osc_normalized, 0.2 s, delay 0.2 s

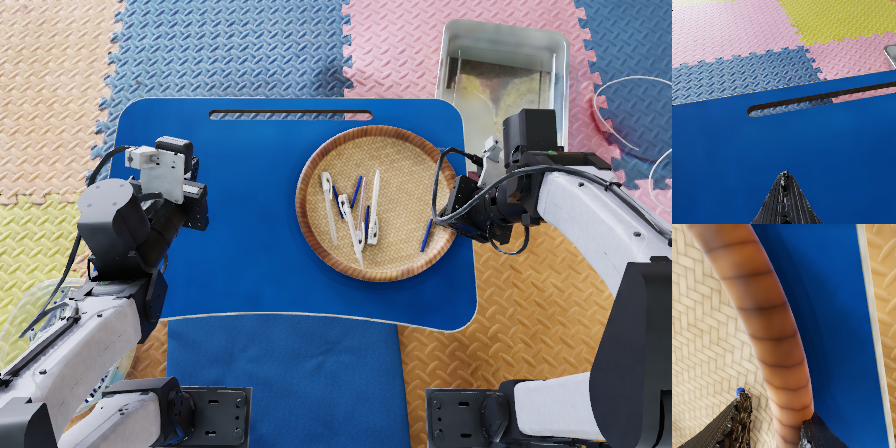R 286 -168 24, 11 38 -92, -29 -87 -40, 23. L 345 211 98, 89 -19 -41, -22 -97 -3, 0. Camera 56 -4 722, 31 1 -95, 1 -100 -1

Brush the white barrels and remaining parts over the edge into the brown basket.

[0.000, 0.000, 0.000, 0.000, 0.000, 0.000, 0.51, 0.000, 0.000, 0.000, 0.000, 0.000, 0.000, 1.00]
